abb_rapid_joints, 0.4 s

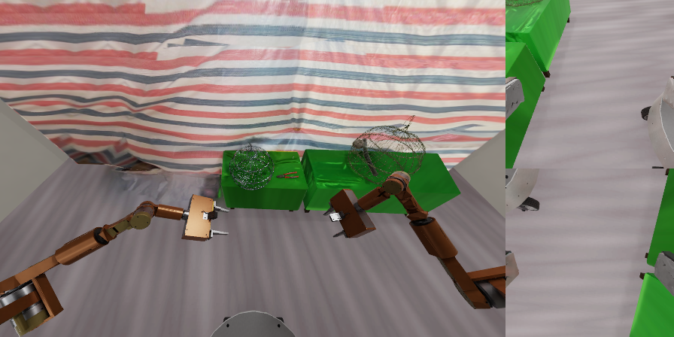R joints 140 -58 -94 -100 57 107 -64, 554 -328 329, -3 30 -95, 99 15 1, 84. L joints 43 66 -52 -103 -66 47 40, 553 115 355, 6 -84 -53, -100 -6 -1, 84. Base. Camera 295 -2 998, 65 1 -76, 0 -100 0
T_ROB_R: MoveAbsJ [140.1,-58.2,-93.8,-100.4,57.2,107.3,-63.5], vmax, fine, tool0;
T_ROB_R: g_MoveTo 83.7;
T_ROB_L: MoveAbsJ [43.1,65.5,-51.7,-103.1,-65.6,47.2,39.8], vmax, fine, tool0;
T_ROB_L: g_MoveTo 83.9;
Set_base [0.0,0.0,0.0];

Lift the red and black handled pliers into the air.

Set_base [20.0,0.0,0.0];
